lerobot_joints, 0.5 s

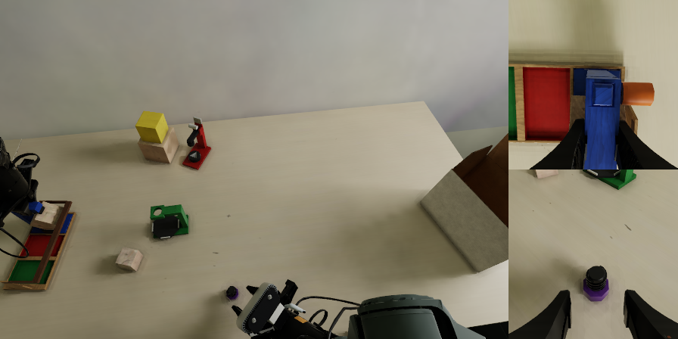R joints 87 112 -12 37 -57 6, 128 -26 56, 55 60 -58, 74 -68 -1, 43. L joints 19 117 -81 14 56 -73, 373 472 106, 3 22 -98, 99 -11 0, 22. Camera 4 -34 723, 57 -5 -82, -9 -100 0
{"right_j1.pos": 87.4, "right_j2.pos": 112.5, "right_j3.pos": -12.2, "right_j4.pos": 36.8, "right_j5.pos": -57.3, "right_j6.pos": 5.5, "right_grip.pos": 43, "left_j1.pos": 18.7, "left_j2.pos": 116.5, "left_j3.pos": -81.4, "left_j4.pos": 13.8, "left_j5.pos": 56.3, "left_j6.pos": -73.0, "left_grip.pos": 22}

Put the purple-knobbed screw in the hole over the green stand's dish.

{"right_j1.pos": 79.9, "right_j2.pos": 122.0, "right_j3.pos": -19.5, "right_j4.pos": 29.2, "right_j5.pos": -59.5, "right_j6.pos": 5.8, "right_grip.pos": 44, "left_j1.pos": 17.8, "left_j2.pos": 115.3, "left_j3.pos": -81.3, "left_j4.pos": 15.1, "left_j5.pos": 57.5, "left_j6.pos": -74.2, "left_grip.pos": 33}
